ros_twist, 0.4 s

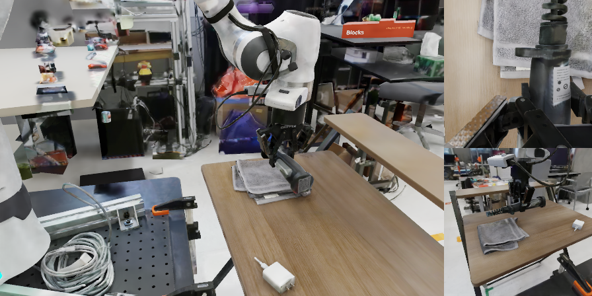R 580 181 96, -2 7 -100, 99 16 -1, 45. Camera 328 -527 497, 13 89 -44, 99 -14 0

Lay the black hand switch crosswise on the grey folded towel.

twist: {linear: {x: -0.021, y: 0.189, z: -0.083}, angular: {x: -0.01, y: -0.01, z: -0.24}}
gripper: {position: 0.004}
